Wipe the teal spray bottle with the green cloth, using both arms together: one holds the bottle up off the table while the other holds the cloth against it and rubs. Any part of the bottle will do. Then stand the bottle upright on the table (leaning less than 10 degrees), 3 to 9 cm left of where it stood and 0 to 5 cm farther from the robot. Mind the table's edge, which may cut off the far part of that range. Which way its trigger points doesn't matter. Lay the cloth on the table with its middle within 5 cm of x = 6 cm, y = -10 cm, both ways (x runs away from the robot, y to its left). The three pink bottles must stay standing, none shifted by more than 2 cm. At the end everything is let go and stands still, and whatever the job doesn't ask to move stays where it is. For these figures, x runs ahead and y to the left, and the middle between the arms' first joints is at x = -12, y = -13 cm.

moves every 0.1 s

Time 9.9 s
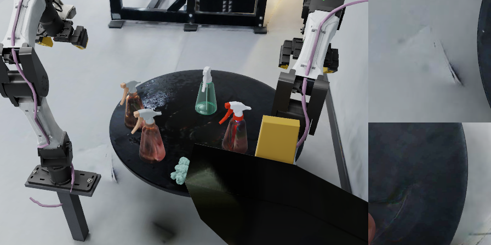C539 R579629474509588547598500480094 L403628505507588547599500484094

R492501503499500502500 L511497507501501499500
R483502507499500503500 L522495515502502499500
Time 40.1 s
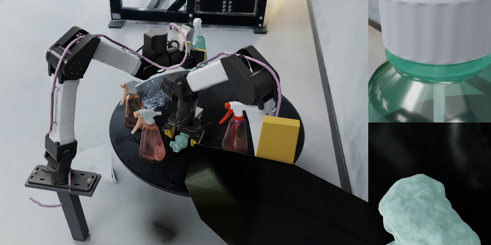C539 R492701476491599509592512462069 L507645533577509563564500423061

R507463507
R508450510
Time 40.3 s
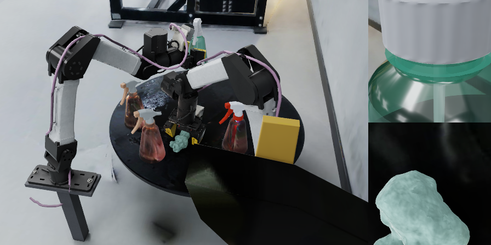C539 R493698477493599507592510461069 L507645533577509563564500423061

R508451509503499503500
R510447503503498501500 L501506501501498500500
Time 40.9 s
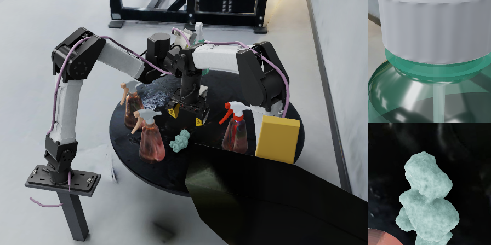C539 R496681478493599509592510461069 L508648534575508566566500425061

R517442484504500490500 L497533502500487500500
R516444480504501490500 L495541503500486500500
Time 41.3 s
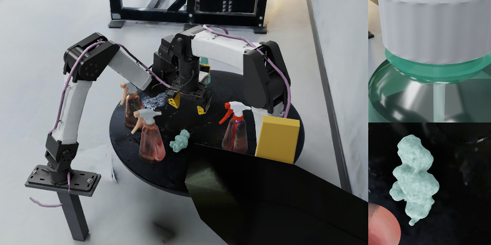C539 R498666474502599511593503463069 L510660534567509573573501432061

R514458481503502494500 L491538502501490499500
R514462482503503495500 L491534501502494498500
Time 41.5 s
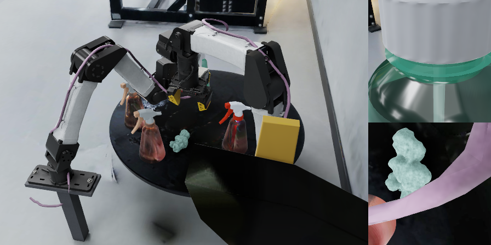C539 R498661472505599512593500463069 L510667534564511576576502436061

R512470486503502496500 L491522501502496498500
R510476492503502498500 L492522499501497499500
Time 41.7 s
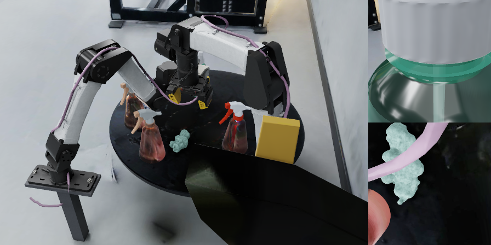C539 R499658469508599512593497462069 L509673535563510577578502437061

R510482496503502499500 L493521499501498499500
R508484498504502500500 L494517499
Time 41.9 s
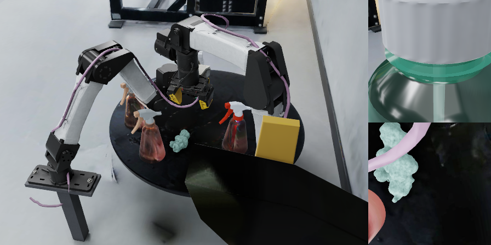C539 R500658468509599511592496462069 L509674535563508578578502437061

R506484500504501501500 L493522498
R505484501504501501500 L493522497
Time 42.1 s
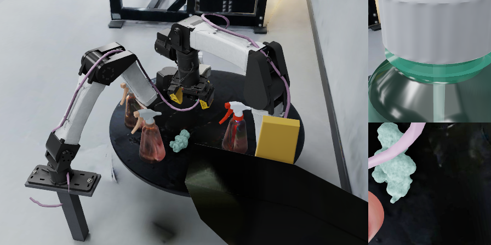C539 R500657468509599511592496461069 L509677535563508578578502437061

R504486501504501502500 L494519497
R503491500503500501500 L494518497
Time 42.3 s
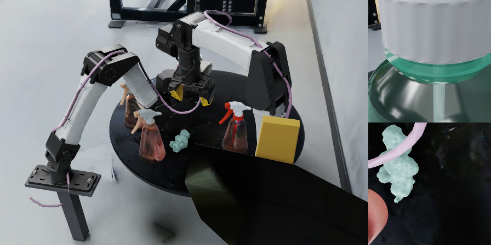C539 R501654468508599514592498461069 L509679535563508578578502437061

R502497500 L494517497
L493515497
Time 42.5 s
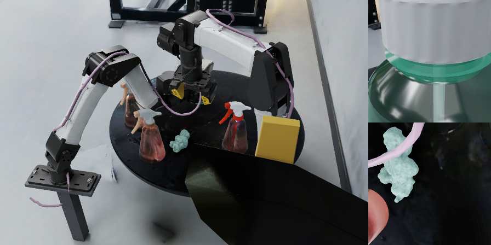C539 R501653468508599515592499461069 L509681535563508578578501437061

R500503501 L493514497
R499503501 L493515497
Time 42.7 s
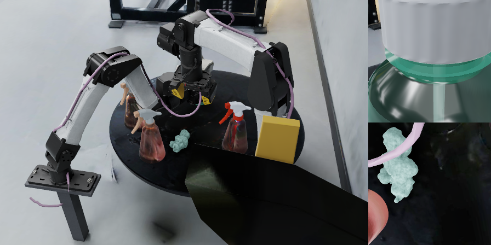C539 R501653468508599515592499461069 L509681535563507578578501437061

R499503500 L494516497
R499503500 L494516497
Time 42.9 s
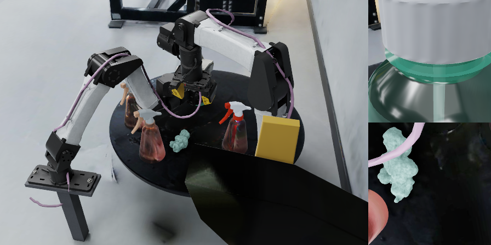C539 R501653468508599515592499461069 L509683535563507578578501437061

R499503501 L494514497
R499503501 L494510497
